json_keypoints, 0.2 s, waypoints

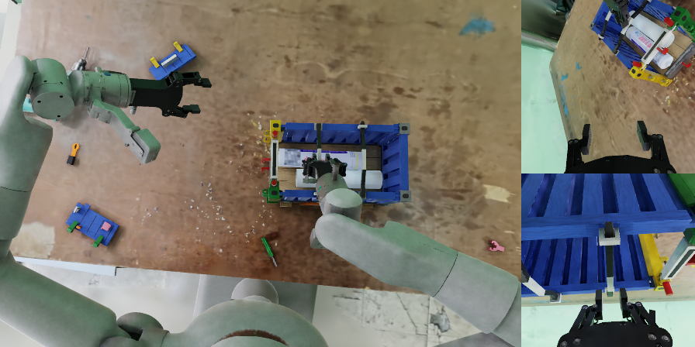R 420 -76 255, 50 8 -86, -14 99 1, 21. L 483 191 374, 25 -79 -56, -60 32 -73, 59. Camera 265 32 1150, 12 2 -99, 16 -99 0
{"right": {"points": [359.9, -84.7, 358.3, 422.5, -96.2, 254.5, 416.7, -55.2, 254.7]}, "left": {"points": [453.0, 285.8, 440.6, 459.1, 203.5, 345.0, 506.9, 178.0, 402.8]}}

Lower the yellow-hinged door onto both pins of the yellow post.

{"right": {"points": [359.3, -84.4, 360.1, 422.1, -96.0, 256.4, 416.3, -54.7, 256.6]}, "left": {"points": [467.5, 285.1, 428.1, 475.8, 215.5, 322.7, 524.7, 183.8, 378.1]}}
